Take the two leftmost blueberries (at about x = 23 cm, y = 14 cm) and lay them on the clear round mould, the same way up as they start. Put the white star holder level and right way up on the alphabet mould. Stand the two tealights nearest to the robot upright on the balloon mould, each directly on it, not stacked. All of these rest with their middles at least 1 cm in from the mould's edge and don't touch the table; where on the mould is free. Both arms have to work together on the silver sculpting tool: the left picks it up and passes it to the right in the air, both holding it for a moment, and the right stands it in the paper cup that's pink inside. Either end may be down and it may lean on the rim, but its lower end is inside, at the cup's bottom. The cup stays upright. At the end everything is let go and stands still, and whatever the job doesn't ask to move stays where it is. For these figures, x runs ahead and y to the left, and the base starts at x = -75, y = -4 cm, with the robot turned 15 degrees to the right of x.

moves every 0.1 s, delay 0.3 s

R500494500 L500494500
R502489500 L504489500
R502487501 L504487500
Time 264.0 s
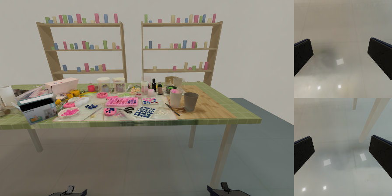C523 R599693368501567574600502497087e600642239 L400696366496570571600505501086e399642238 E500523

R502487501 L504487500
R501486501 L504487500
R502487501 L504487500
R502487501 L504487500
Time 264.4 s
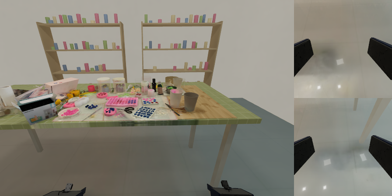C523 R598689368500567574600502498086e600642239 L399691366495570572600504503086e398642238 E500523

R502489500 L504490500
R502496500 L504496500
R502500501 L505500500
R502501501 L504501500
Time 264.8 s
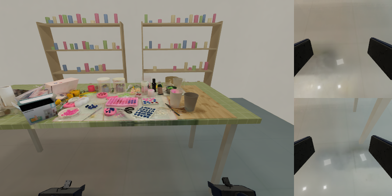C523 R598683368500567574600502498086e600642240 L399685366495570572600504503086e397641239 E500523

L504500500
L504500500
L504501499
L503500500
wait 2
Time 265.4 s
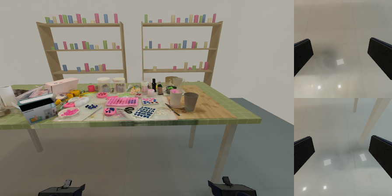C523 R598682368500567574600502498086e600642240 L400685366496570572600504502086e397641239 E500523

hold
L496500499e498500500
L485500498499499501500e490498500
L470498497498497501500e480496501
L454494495498495502500e471493501
L443488494497494503500e463490501
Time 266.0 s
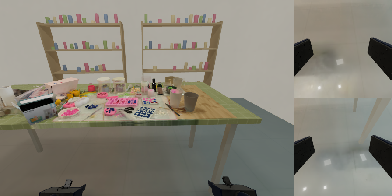C523 R598682368500567574600502498086e600642240 L400685366496570571600505501086e395641239 E500523

L436481494497493503500e457485503
L430472494498493503500e452480503
L427461495499493504500e449474504
L429450496499493504500e446467506
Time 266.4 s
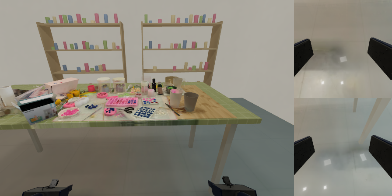C523 R598682368500567574600502498086e600642240 L379681364489573568599508508086e382637240 E500523

L434439497500494505500e447460507
L442429499501495505500e449454508
L453423499501496505500e453449509
L465418500502497506500e457444509
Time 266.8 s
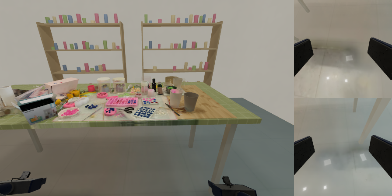C523 R598682368500567574600502498086e600642240 L348663362478573565597514518086e361625242 E500523

L477416500502499506500e463441509
L488416499501501506500e469438509
L500420497501501507500e476437509
L509425496501502507500e482439508
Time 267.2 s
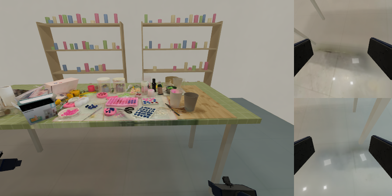C523 R598682368500567574600502498086e600642240 L330629361468569565595521524086e342603245 E500523

L516435495500503507500e489443508
L520443494499503507500e494447507
L521453493499503507500e498453506
L519462493499503506500e500461504
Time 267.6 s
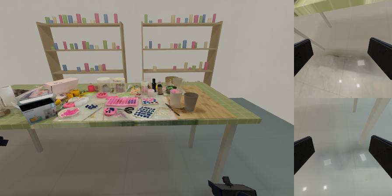C523 R598682368500567574600502498086e600642240 L330596360464565567593529522086e332577249 E500523

L517472494499503505500e502470504
L514483495499502504500e502478503
L508489497e501486502
L503494499e501494501
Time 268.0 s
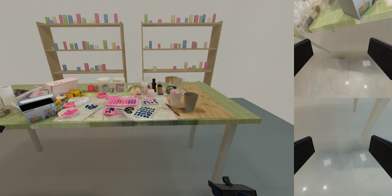C523 R598682368500567574600502498086e600642240 L339576357461562568591538518086e331558252 E500523

hold
hold
hold
hold
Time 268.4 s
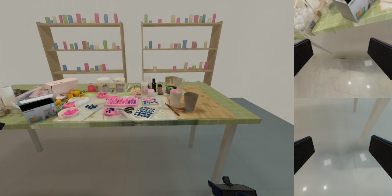C523 R598682368500567574600502498086e600642240 L342572356460561568590541516086e331553252 E500523

L500498500e501497500
L498494500499499500500e502490501
L497487501499497501500e504481503
L499480502499496501500e507473506
L505475503499496500500e510467509
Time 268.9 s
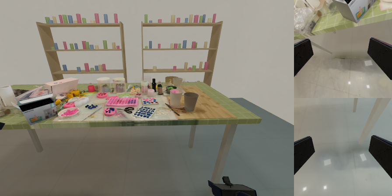C523 R598682368500567574600502498086e600642240 L342572356460561568590541516086e332551252 E500523

L513471505499496499500e514462512
L524468508499497499500e519458516
L539467512499500498500e525456521
L555471514498502496500e531458525
